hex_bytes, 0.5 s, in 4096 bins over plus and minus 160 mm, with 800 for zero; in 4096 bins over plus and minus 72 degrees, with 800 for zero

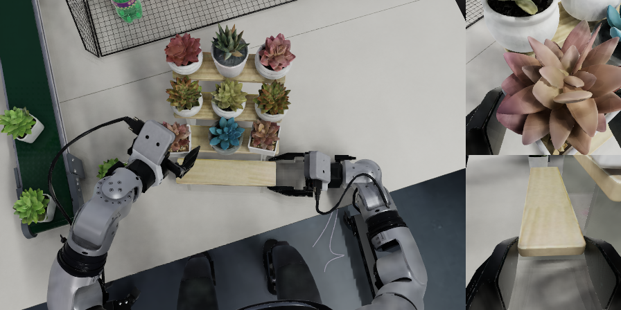R 80 786 147, -98 19 5, 5 1 100, 51. L -95 691 193, 47 56 68, 82 -1 -57, 68. Camera 825, 0 97 23, 100 0 0

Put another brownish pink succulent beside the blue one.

800800800800800800E4E7938169477F57FE804039
